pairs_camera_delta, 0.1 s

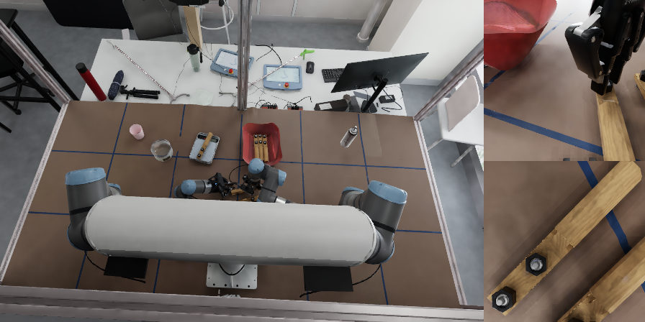R 66 154 1668, -1 42 91, -87 -46 20, 33. L -59 152 1683, 74 5 67, 30 87 -40, 21. Camera 1609, 2 -42 -91

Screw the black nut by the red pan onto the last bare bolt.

R: position x=+2 y=-17 z=-31 rotation rx=+0.1 ry=+0.0 rz=+0.3 grip=-2 | L: position x=-1 y=-7 z=+3 rotation rx=+0.0 ry=+0.1 rz=+0.0 grip=-1
